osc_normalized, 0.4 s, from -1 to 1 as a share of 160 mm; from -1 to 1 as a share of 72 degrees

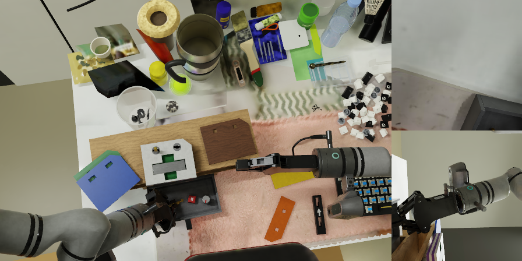R 268 -74 191, 11 99 0, -1 0 100, 15. L 230 75 29, 21 -40 -89, 93 36 6, 6. Camera 126 36 989, 27 -4 -96, -14 -99 0

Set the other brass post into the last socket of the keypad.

[0.000, 0.000, 0.000, 0.000, 0.000, 0.000, 0.49, 0.013, -0.020, -0.043, -0.002, 0.044, 0.000, 0.66]
